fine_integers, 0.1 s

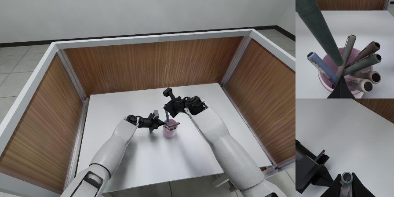R 659 -35 238, 52 50 -70, 72 -70 4, 15. L 634 -30 106, 16 -92 -34, -99 -17 -1, 0. Base. Camera 158 61 879, 66 1 -75, 0 -100 -1
65881,-3488,23788,-24473,-10588,-10578,1516,63411,-3034,10609,16080,-13639,11330,0,0,0,0

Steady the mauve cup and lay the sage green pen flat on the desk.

65917,-3876,24055,-24473,-10500,-10483,985,63312,-2955,10426,16195,-13612,11226,0,-6,6,0
